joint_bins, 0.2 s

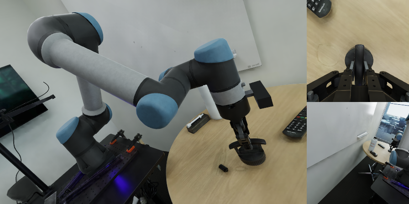R joints -256 -51 96 -135 -90 -9, 590 286 97, -1 0 -100, 40 -92 0, 16. Camera 771 -50 455, -79 54 -31, 61 63 -48

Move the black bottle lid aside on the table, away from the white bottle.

128 128 128 128 128 128 0
